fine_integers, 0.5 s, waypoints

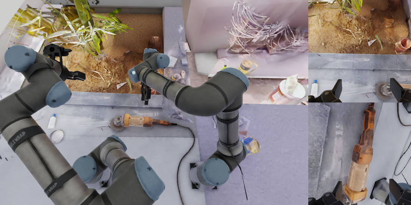R 403 47 144, -70 11 -71, -70 -28 65, 88. L 373 367 413, 45 -1 -89, 2 -100 1, 88. Camera -91 -8 1026, 49 -1 -87, 2 -100 2
40283,4704,14360,20476,-16031,-9400,8760,37252,36727,41341,30454,285,7259,8760

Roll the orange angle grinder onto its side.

38421,8676,10160,17459,-16769,-9446,8760,37252,36726,41341,30454,286,7259,8760
